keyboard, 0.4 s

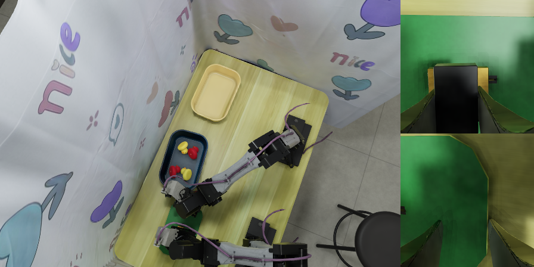R -52 1325 16, -49 86 -10, 32 29 90, 38. L -87 1285 -89, -61 76 23, 29 -6 96, 30. Camera 1348, 0 97 23, 100 0 0

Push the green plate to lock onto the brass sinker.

R> d1 f3 w1 x1 L> d1 x30
